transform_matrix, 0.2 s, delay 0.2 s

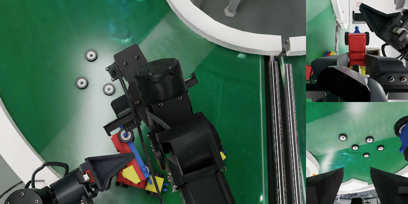R 488 85 151, 43 41 -81, -69 72 0, 44. L 367 76 134, 68 -74 0, 0 -1 100, 31. Camera 328 19 750, 24 6 -97, 24 -97 0
right matrix: -0.583 -0.692 0.426 0.488 -0.555 0.722 0.413 0.085 -0.593 0.004 -0.805 0.151; gripper: 0.044
left matrix: 0.735 -0.002 0.678 0.367 0.678 -0.006 -0.735 0.076 0.006 1.000 -0.003 0.134; gripper: 0.031

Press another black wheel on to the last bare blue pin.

right matrix: -0.621 -0.607 0.496 0.529 -0.477 0.794 0.376 0.077 -0.622 -0.003 -0.783 0.115; gripper: 0.045
left matrix: 0.735 0.001 0.678 0.367 0.678 -0.007 -0.735 0.076 0.004 1.000 -0.006 0.133; gripper: 0.017
